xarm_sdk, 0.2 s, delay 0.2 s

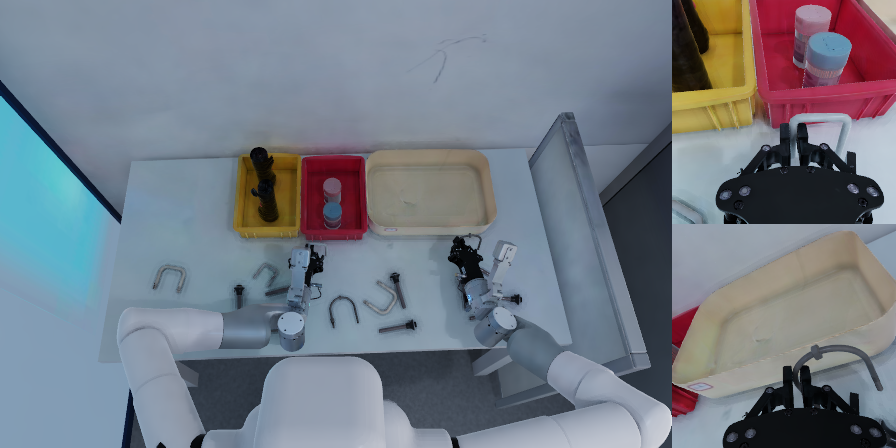R 515 -324 104, 94 14 -30, 1 -92 -40, 7. L 506 64 70, 94 -11 -32, -11 -99 2, 6. Camera 10 -15 1262, 43 1 -90, 1 -100 0
right.set_servo_cartesian([515.2, -324.1, 104.2, -126.7, -60.2, -48.5])
right.set_gripper_position(87)
left.set_servo_cartesian([505.7, 63.8, 70.1, 176.3, -71.5, -2.8])
left.set_gripper_position(76)

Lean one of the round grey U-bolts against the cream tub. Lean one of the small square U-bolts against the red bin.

right.set_servo_cartesian([521.2, -326.4, 94.7, -127.3, -54.0, -51.3])
right.set_gripper_position(0)
left.set_servo_cartesian([508.1, 64.8, 63.0, 178.8, -72.4, 0.6])
left.set_gripper_position(0)
